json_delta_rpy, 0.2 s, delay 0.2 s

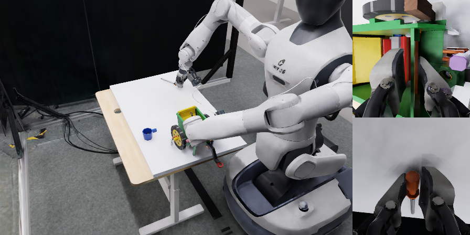R 234 -666 12, 10 -19 -98, 89 46 0, 14. L 368 -111 124, -52 -56 -64, -10 79 -61, 14. Camera 880 695 971, -32 -71 -63, -91 41 0

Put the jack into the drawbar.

{"right": {"position": {"x": 5.3, "y": 13.0, "z": 26.2}, "rotation": {"roll": 2.3, "pitch": 0.1, "yaw": -1.1}, "grip": 0.00}, "left": {"position": {"x": 15.0, "y": 16.0, "z": 17.5}, "rotation": {"roll": 0.0, "pitch": 0.2, "yaw": 0.8}, "grip": 0.10}}
